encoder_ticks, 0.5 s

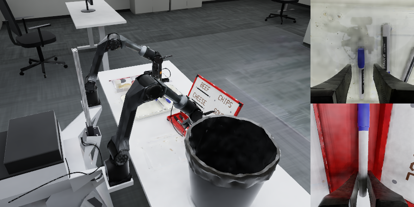R joints 1 110 -61 5 19 -100, 423 -273 41, 43 0 -90, 90 13 42, 13. L joints -11 114 -79 -2 59 -109, 368 205 59, -2 -1 -100, 100 6 -2, 35. Camera -132 -993 840, 32 77 -55, 92 -38 -1
2061,3300,1354,2106,2270,911,13,1923,3340,1151,2024,2715,804,35

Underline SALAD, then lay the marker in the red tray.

2052,3328,1346,2128,2261,882,27,1928,3340,1151,2027,2719,803,36
